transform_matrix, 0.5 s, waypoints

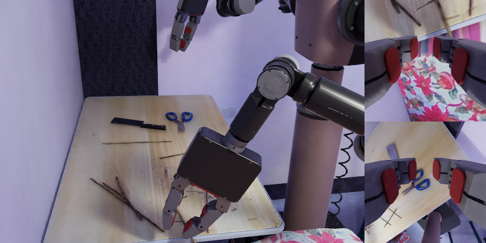R 430 -420 260, 32 -2 -95, -67 -72 -21, 37. L 539 427 53, 40 -21 -89, -85 28 -45, 34. Camera 632 1169 659, -13 -90 -41, -99 14 0
right matrix: 0.672 -0.666 0.323 0.430 -0.698 -0.715 -0.023 -0.420 0.247 -0.210 -0.946 0.260; gripper: 0.037
left matrix: -0.345 -0.850 0.399 0.539 -0.937 0.282 -0.208 0.427 0.065 -0.446 -0.893 0.053; gripper: 0.034

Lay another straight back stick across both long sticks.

right matrix: 0.671 -0.668 0.321 0.430 -0.699 -0.715 -0.024 -0.420 0.246 -0.209 -0.947 0.260; gripper: 0.035
left matrix: 0.072 -0.981 0.181 0.505 -0.978 -0.105 -0.181 0.458 0.196 -0.164 -0.967 0.035; gripper: 0.035
